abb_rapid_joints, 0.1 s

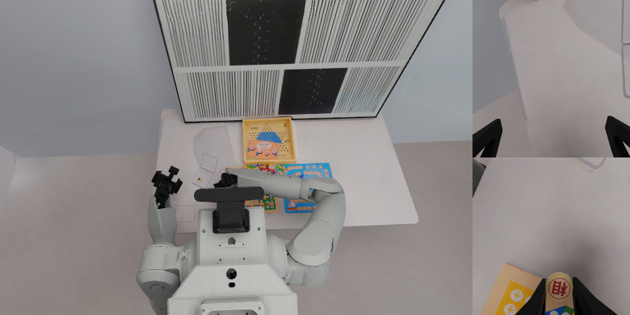R joints -50 -32 86 107 3 -43 60, 366 73 80, -15 31 -94, 90 43 0, 23. L joints -20 7 13 -128 -41 42 45, 468 318 172, 78 0 -63, -34 -84 -42, 89. Camera -81 -17 1420, 46 -1 -89, -4 -100 -2
T_ROB_R: MoveAbsJ [-49.9,-32.4,85.9,107.3,3.4,-42.6,60.4], vmax, fine, tool0;
T_ROB_R: g_MoveTo 23.2;
T_ROB_L: MoveAbsJ [-19.8,6.9,12.6,-127.8,-40.9,41.7,45.3], vmax, fine, tool0;
T_ROB_L: g_MoveTo 89.4;

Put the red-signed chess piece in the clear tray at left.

T_ROB_R: MoveAbsJ [-49.0,-23.0,86.7,103.9,4.7,-48.4,59.8], vmax, fine, tool0;
T_ROB_R: g_MoveTo 15.2;
T_ROB_L: MoveAbsJ [-19.8,6.2,12.6,-127.6,-40.6,41.0,45.8], vmax, fine, tool0;
T_ROB_L: g_MoveTo 89.1;
